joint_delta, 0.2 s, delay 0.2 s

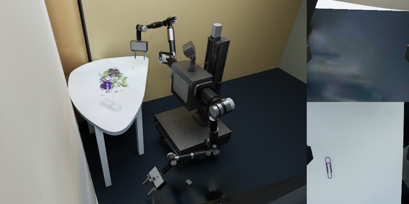R joints 108 48 -76 -114 -33 -98 -27, 276 -565 89, 0 1 -100, -80 60 1, 82. L joints -80 -90 103 -100 14 45 -18, 633 399 -470, 73 -1 -68, 0 -100 2, 82. Torso joints 151. Base. Head -31 33. Camera 1003 1321 1114, -33 -72 -61, -91 42 0

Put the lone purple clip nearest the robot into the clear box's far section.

B520502502 E501500
